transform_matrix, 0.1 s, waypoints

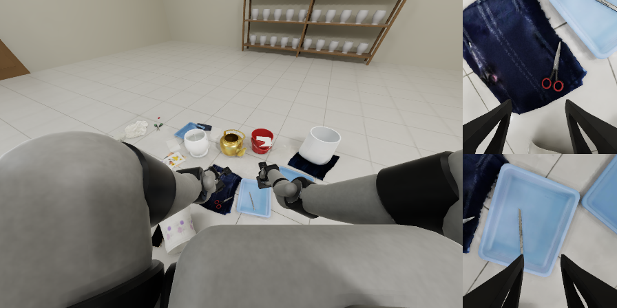R 544 -129 210, 33 0 -95, 15 -99 5, 41. L 540 146 201, 24 -13 -96, -79 -60 -11, 61. Base. Camera 63 61 971, 69 0 -72, 0 -100 0
right matrix: 0.934 0.146 0.325 0.544 0.154 -0.988 0.001 -0.129 0.321 0.049 -0.946 0.210; gripper: 0.041
left matrix: 0.565 -0.790 0.237 0.540 -0.787 -0.602 -0.132 0.146 0.247 -0.112 -0.962 0.201; gripper: 0.061
base: 0.000 0.000 0.000

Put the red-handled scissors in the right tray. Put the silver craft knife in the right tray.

right matrix: 0.928 0.141 0.344 0.541 0.153 -0.988 -0.006 -0.124 0.339 0.058 -0.939 0.201
left matrix: 0.557 -0.801 0.219 0.536 -0.796 -0.590 -0.137 0.142 0.239 -0.098 -0.966 0.192; gripper: 0.063
base: 0.000 0.001 -0.001
